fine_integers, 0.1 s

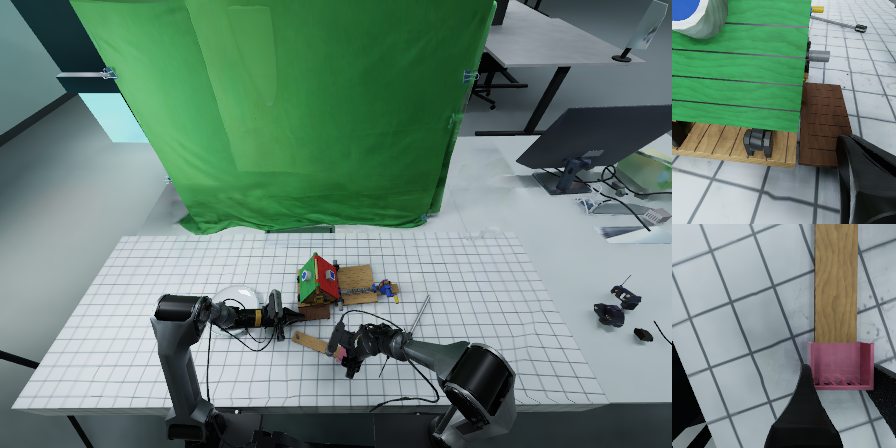R 183 -61 22, 9 31 -95, 95 -32 -2, 45. L 296 94 22, 21 -88 -42, -97 -23 0, 0. Camera -58 -43 899, 65 2 -76, 2 -100 -1
18304,-6117,2220,-23693,-16904,-3784,4549,29572,9365,2190,17233,-13615,10983,0

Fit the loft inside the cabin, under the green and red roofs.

16739,-7162,2912,-24951,-15157,-4272,0,29572,9365,2190,17233,-13624,10973,0
